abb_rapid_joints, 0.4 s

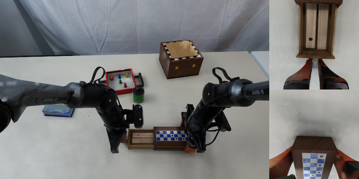R joints 14 93 -35 18 38 90, 214 -209 28, 0 17 -98, -100 2 1, 70. L joints -39 112 -63 -15 41 56, 224 11 25, -1 -17 -98, -100 4 0, 10. Camera -75 -37 592, 68 0 -73, -3 -100 -3
T_ROB_R: MoveAbsJ [13.7,92.8,-35.3,17.7,38.1,90.0], vmax, fine, tool0;
T_ROB_R: g_MoveTo 70.0;
T_ROB_L: MoveAbsJ [-39.2,111.7,-63.1,-14.7,40.9,55.7], vmax, fine, tool0;
T_ROB_L: g_MoveTo 9.8;

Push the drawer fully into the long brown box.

T_ROB_R: g_MoveTo 29.2;
T_ROB_L: MoveAbsJ [-44.8,118.2,-75.0,-13.0,45.2,47.6], vmax, fine, tool0;
T_ROB_L: g_MoveTo 0.0;
